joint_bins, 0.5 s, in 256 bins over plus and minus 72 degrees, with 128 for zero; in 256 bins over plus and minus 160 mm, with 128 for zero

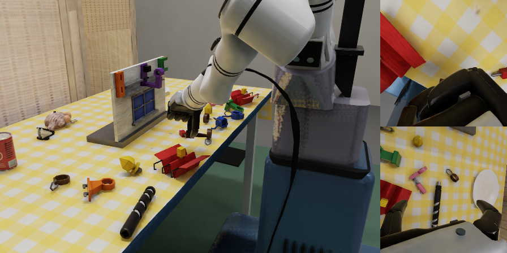R joints 6 -65 3 -93 -88 84 -3, 340 -392 188, 46 34 -82, 87 4 50, 104, tips -4 40 132, -5 160 141, -14 89 85, -32 88 81, -51 93 79. L joints -9 -88 -31 -109 73 8 78, 269 115 53, -12 -11 -99, 58 -81 2, 17, tips 13 76 132, 15 117 138, 20 86 84, 37 87 77, 56 94 73. Camera -49 878 391, 36 -86 -35, -92 -39 0

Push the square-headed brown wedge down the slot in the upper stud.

128 128 128 128 128 128 128 255 128 128 128 128 128 128 128 128 128 128 128 128 128 128 128 128 121 130 130 138 145 140 0 128 128 128 128 128 128 128 128 128 128 128 128 128 128 128
